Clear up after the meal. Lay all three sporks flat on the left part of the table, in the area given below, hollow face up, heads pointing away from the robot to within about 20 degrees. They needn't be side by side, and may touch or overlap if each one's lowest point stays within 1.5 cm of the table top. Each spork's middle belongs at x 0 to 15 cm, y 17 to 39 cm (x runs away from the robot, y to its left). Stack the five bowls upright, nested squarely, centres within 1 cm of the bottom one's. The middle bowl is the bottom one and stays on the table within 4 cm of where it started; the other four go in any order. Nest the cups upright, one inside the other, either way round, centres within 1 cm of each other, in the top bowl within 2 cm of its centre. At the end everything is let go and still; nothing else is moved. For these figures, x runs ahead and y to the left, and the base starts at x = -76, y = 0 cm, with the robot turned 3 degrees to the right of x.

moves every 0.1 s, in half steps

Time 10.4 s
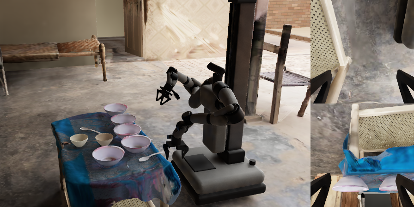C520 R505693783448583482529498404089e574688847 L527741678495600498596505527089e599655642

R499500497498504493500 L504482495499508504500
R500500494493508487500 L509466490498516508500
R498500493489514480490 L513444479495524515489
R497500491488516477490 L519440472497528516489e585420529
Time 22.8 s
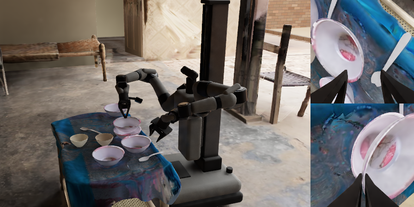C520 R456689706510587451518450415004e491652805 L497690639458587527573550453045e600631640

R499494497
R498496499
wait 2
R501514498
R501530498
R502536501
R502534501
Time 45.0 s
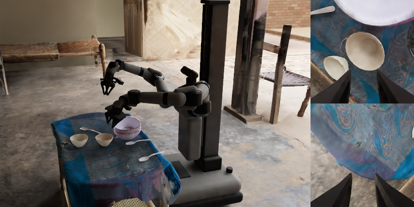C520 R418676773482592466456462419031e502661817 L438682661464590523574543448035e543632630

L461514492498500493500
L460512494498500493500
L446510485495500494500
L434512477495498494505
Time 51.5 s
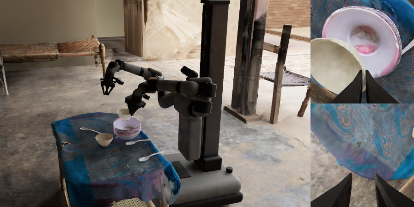C520 R418676773482592466456462419031e502661817 L467676684472594517578533448004e561622634

L511506504
L502510501
L501512498
L501510498
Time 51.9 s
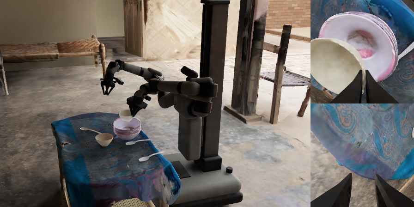C520 R418676773482592466456462419031e502661817 L468678685472594518579533448004e562622634

L499508497
L499510497
L499510497
L499508497
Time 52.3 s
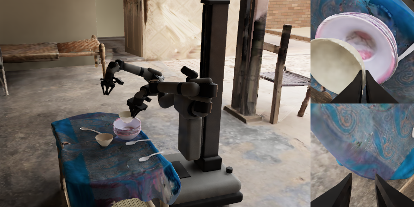C520 R418676773482592466456462419031e502661817 L468680685472594518578534448004e562622633

L499504497
hold
hold
L497498497
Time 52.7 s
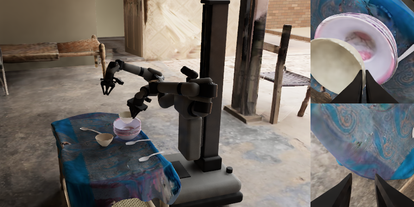C520 R418676773482592466456462419031e502661817 L468680685472594518579534448004e562623633

L497498497
hold
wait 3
R503504478500498500500 L499516496
R506506456500494500500 L498532493
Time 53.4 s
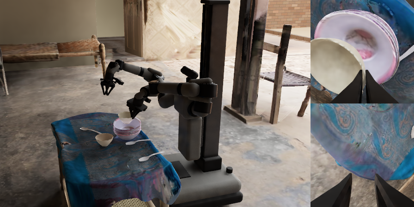C520 R418676772481592466456461419031e502661817 L467681684470594518579535449004e562623633

R508510435503488499500 L502536494
R508510427503486499500 L503528499
R509512438501490498500 L501520503
R511514438501490498500 L501520503
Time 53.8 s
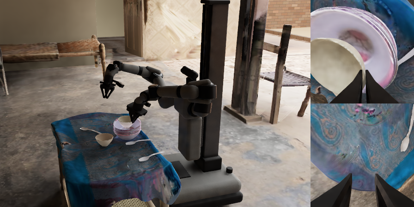C520 R420677759484593466464463415031e500657815 L467686683471594518579534449004e562624632

R509512432501488498500 L501520503
R510512434501488498500e487462481 L501518503
R511512432501490498505e486460479 L501514503
R511508432503490499505 L501508503
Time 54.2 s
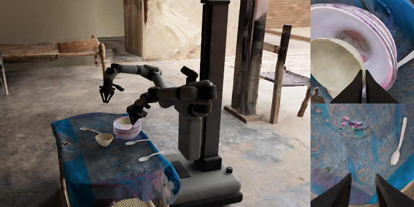C520 R421680745488593465469463412034e497650811 L467689682470594518579535450004e561625632

R509502436502488501500 L501506503
R511508432503488499500 L501506503
R509512430501488498500 L501506503
R509512436501488498500 L501504504
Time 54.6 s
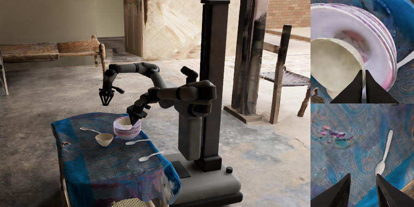C520 R423680731490593465477464410035e493643805 L467690682470594518579535450004e561625632

R509514438501490498500 L501502504500502500521
R509512432501490498500 L503502505500502500521
R509512436501488498500 L501502503500502500516
R508512435503488499500
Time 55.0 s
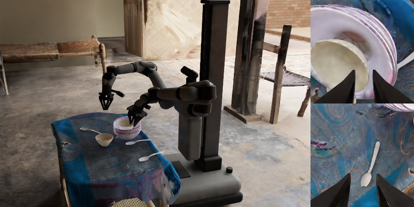C520 R425682720493594466483465408035e490639798 L467690683470594518579535450024e561625632

R507512431501490498500
R509512436500490500500
R511512437500488500505 L505486497
R508514433501488498505 L510472495
